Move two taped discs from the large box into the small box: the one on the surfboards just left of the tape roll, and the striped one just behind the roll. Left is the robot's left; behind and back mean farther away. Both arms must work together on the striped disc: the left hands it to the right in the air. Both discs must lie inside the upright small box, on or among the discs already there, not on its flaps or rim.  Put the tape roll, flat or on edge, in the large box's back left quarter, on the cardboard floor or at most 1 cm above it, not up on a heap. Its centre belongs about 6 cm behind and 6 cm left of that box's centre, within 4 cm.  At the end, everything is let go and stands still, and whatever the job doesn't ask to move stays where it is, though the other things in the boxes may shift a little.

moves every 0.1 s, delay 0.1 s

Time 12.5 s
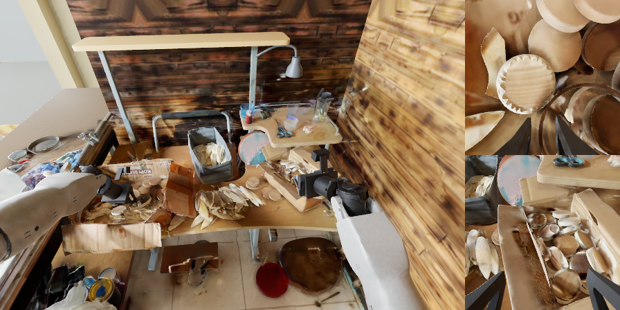C539 R560635388477547585597500526071e585651242 L403680396526591532596477486022e389588278 E500540

L499497502500500499494
L500496503501500500489
L501500500500500500491
L501501499500500500493
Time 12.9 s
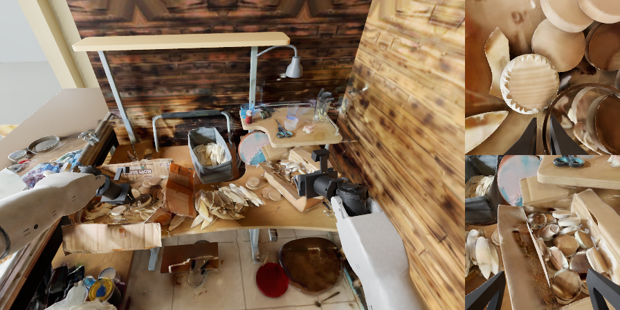C539 R560635388477547585597500526071e585651242 L402679397526591533596478486005e389587279 E500540

L501501499500500500495
hold
hold
L500500500500500500504
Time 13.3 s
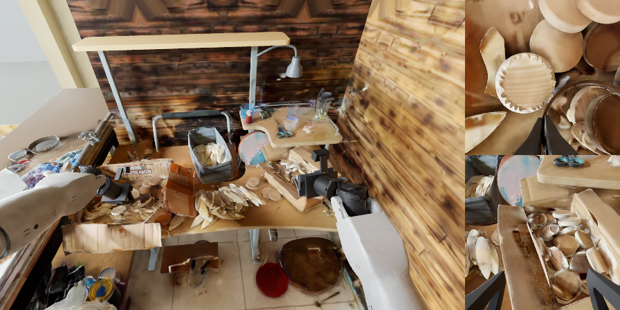C539 R560635388477547585597500526071e585651242 L402679397526591532596477486003e388587279 E500540

hold
L500498500
L500496500
L500490501
L499484501
L497477501
